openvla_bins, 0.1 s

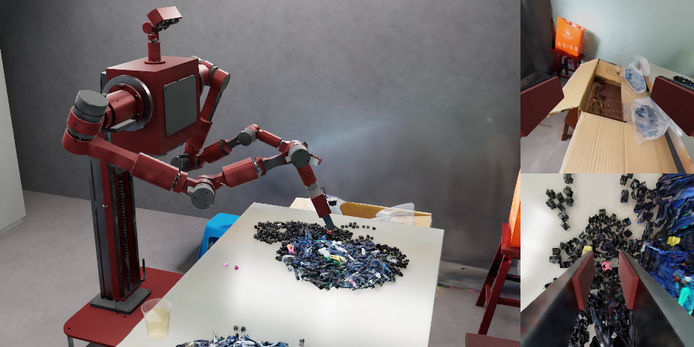R 230 167 1880, 41 84 34, 8 34 -94, 25. L 226 -50 2273, 88 43 -18, -23 6 -97, 92. Camera 849, 0 -94 -34

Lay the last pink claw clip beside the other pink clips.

129 130 129 128 128 128 65 128 128 128 128 128 128 254
